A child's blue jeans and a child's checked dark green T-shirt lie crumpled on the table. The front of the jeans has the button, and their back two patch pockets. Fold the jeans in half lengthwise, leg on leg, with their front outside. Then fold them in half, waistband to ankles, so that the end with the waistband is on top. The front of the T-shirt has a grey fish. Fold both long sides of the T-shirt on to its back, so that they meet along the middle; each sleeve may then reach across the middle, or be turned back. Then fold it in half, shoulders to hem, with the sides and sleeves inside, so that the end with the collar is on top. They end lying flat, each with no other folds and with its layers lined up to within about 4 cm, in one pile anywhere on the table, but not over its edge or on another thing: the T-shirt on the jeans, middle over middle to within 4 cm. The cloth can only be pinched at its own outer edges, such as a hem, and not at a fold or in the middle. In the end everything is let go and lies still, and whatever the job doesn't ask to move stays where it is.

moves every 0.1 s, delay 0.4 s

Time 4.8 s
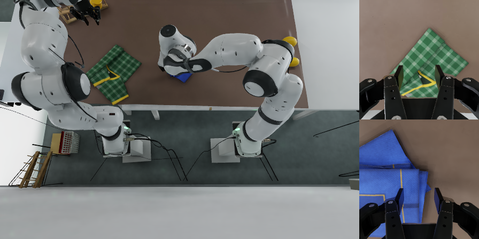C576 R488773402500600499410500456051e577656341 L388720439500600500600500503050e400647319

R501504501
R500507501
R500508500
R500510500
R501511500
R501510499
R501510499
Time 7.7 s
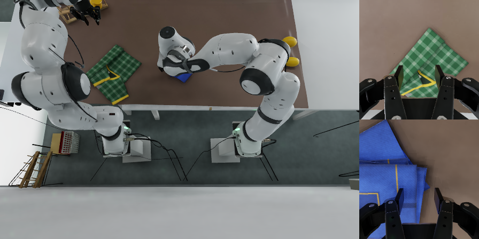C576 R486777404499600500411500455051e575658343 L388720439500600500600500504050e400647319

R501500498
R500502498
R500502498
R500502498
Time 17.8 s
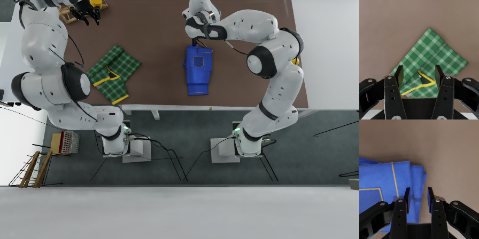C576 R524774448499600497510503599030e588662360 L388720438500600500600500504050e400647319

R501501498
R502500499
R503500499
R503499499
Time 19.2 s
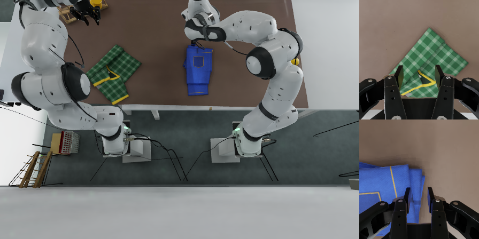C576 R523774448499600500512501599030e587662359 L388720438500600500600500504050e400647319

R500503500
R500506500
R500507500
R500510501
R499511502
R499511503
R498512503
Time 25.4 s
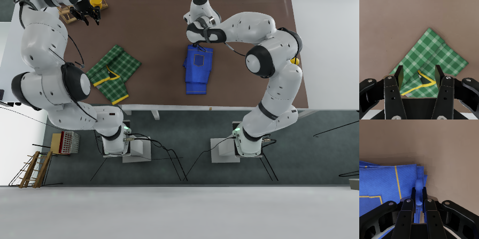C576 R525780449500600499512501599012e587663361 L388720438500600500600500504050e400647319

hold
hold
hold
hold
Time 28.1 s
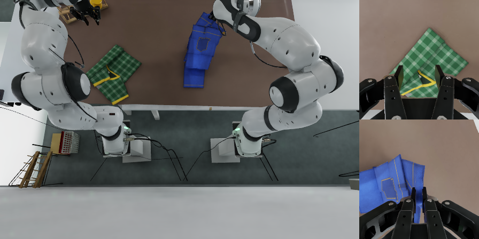C576 R542717450472592528544486589012e600646320 L388720438500600500600500504050e400647319

R542426482507522504490
R542425484507522503490
R545425485507522502490
R548426485507522501490
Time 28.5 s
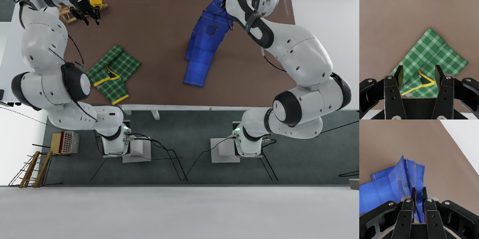C576 R553696449473587542561482577012e602646307 L388720438500600500600500504050e400647319

R553430485505522501490
R557434485504523501490
R563440484502522501490
R566444484502522500490
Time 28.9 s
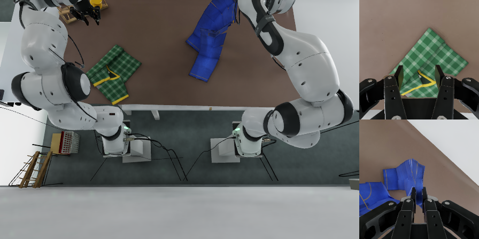C576 R564677447478582553576480562012e601647297 L388720438500600500600500504050e400647319

R570450483500521500490
R572454482499521501490
R572457481498520501490
R573458481498520502490
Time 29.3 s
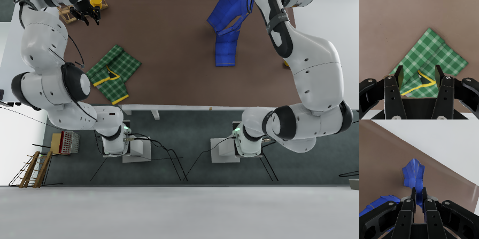C576 R580660446487578561587480544012e600648294 L388720438500600500600500504050e400647319

R571459482498520502490
R570460484498519502490
R566462488498518502490
R562464490498518502490
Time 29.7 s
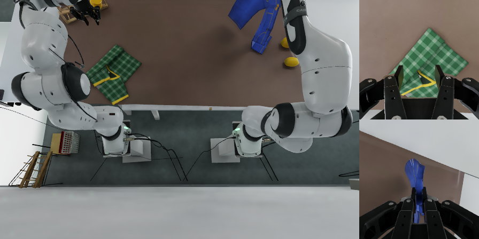C576 R601649443497578562594482528012e600648294 L388720438500600500600500504050e400647319

R555466491499516502490
R550468491499515501490
R542471491499513501490
R536474490498512501490
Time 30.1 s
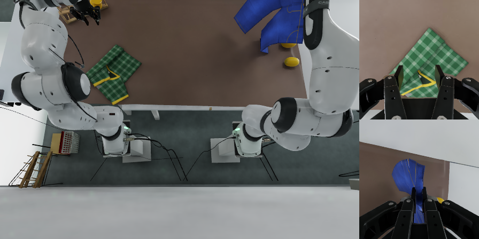C576 R621640439504579561598486512012e600647296 L388720438500600500600500504050e400647319

R529477490498510500490
R525479490498509500490
R517483491499507500490
R511486491499506499490
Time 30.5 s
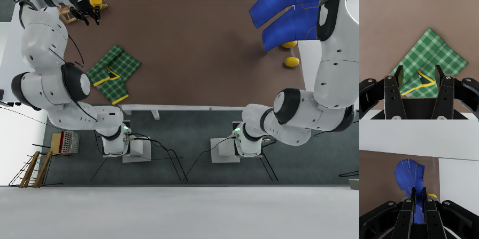C576 R635634438509579561599488501012e602646301 L388720438500600500600500504050e400647319

R507488491499505499490
R505489490499505499490
R504489489499504499490
R504489489499504499490
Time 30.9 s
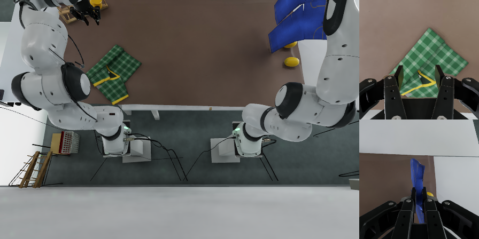C576 R641631438511580560599489496012e603646305 L388720438500600500600500504050e400647319

R503490491499503499490
R502494494
R501497498
hold
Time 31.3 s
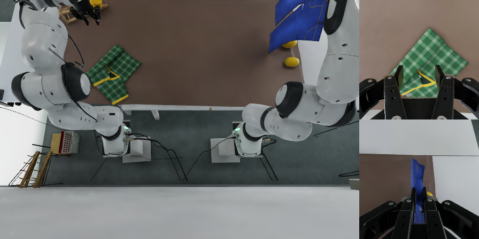C576 R642630437512580559599489494012e604646305 L388720438500600500600500504050e400647319

R499502502
R499502502
hold
hold
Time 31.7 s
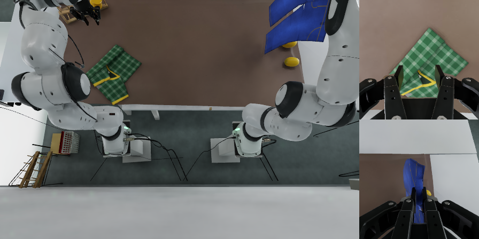C576 R643627435514580558599488492012e604646305 L388720438500600500600500504050e400647319

hold
hold
hold
hold
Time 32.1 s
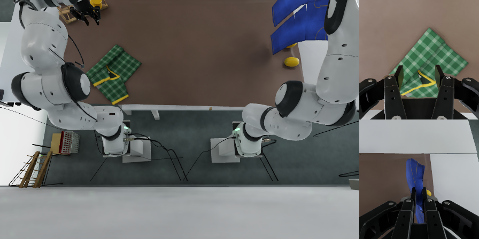C576 R643628435514580558599488492012e604646306 L388720438500600500600500504050e400647319

hold
hold
hold
hold
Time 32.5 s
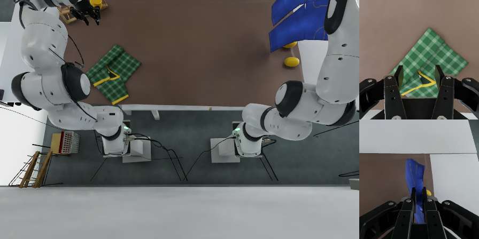C576 R643628435514580558599488492012e604646306 L388720438500600500600500504050e400647319

hold
hold
hold
hold
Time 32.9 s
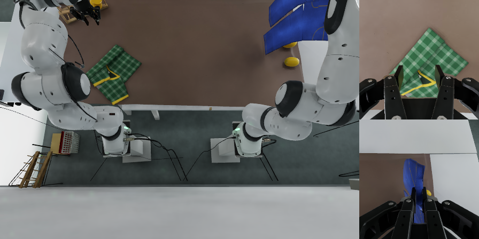C576 R643628435514580558599488492012e604646306 L388720438500600500600500504050e400647319

hold
hold
hold
hold
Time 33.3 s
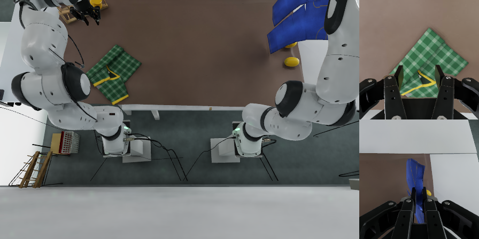C576 R643628435514580558599488492012e604646306 L388720438500600500600500504050e400647319

hold
hold
hold
hold
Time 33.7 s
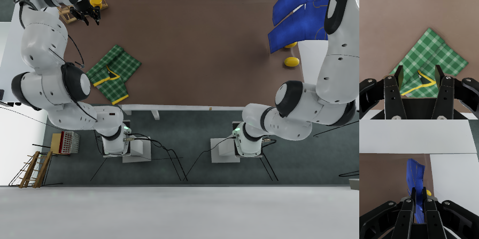C576 R643628435514580558599488492012e604646306 L388720438500600500600500504050e400647319

hold
hold
hold
hold
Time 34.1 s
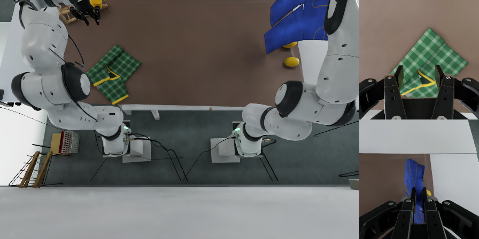C576 R643628435514580558599488492012e604646306 L388720438500600500600500504050e400647319

hold
hold
hold
hold
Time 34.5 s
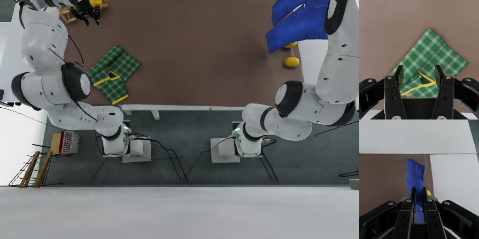C576 R643628435514580558599488492012e604646306 L388720438500600500600500504050e400647319

hold
hold
hold
hold
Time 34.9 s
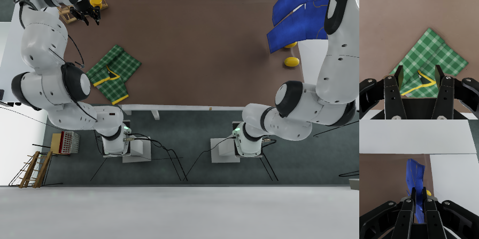C576 R643628435514580558599488492012e604646306 L388720438500600500600500504050e400647319

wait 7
R496502500
R492504500
R487507500
R483509500
R478511499500500501490
R476512499
R472514498500501502490
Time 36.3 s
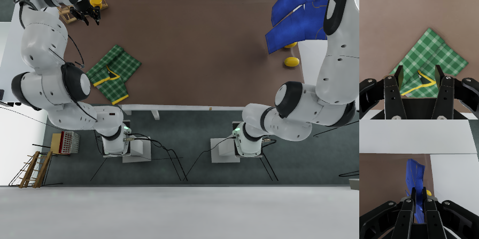C576 R642628435514580558599488493012e603646305 L388720438500600500600500504050e400647319

R468516498
R464519498501500502490
R461520498
R457523498500500502490
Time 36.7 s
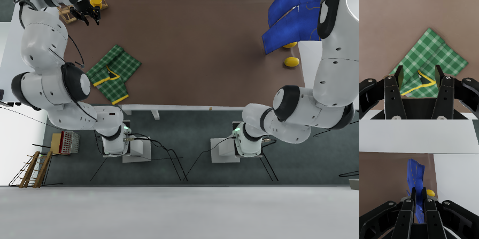C576 R636631436513580558599488494012e601646302 L388720438500600500600500504050e400647319

R454524497
R451526497500500503490
R449527497
R446530497501500503490
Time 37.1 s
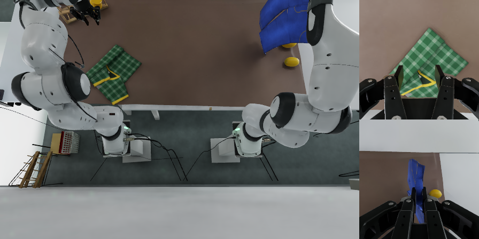C576 R625637436512580558599489494012e599647298 L388720438500600500600500504050e400647319

R443532497
R439534497501499503490
R437536496500499503490
R434539496500499503490
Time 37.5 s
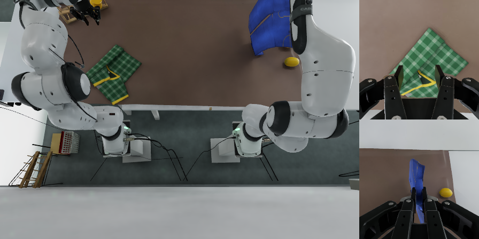C576 R610645436510581558599491495012e597649293 L388720438500600500600500504050e400647319

R431541496500499504490
R428545497501499504490
R426547496501499504490
R423551496500499504490
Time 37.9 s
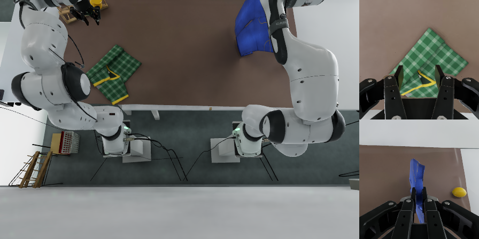C576 R592655437509581558600492496012e594650289 L388720438500600500600500504050e400647319

R421553496500499504490
R418556496500499504490
R416558498499499504490
R414561501498499504490
